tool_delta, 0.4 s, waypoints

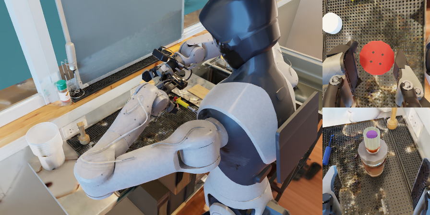R -53 661 947, -78 34 -52, -56 0 83, 89. L 52 726 875, 36 67 65, 71 25 -65, 40. Camera 903, 0 64 77, 100 0 0

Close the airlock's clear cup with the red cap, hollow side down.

R495508481503509499501 L497433447511496483460
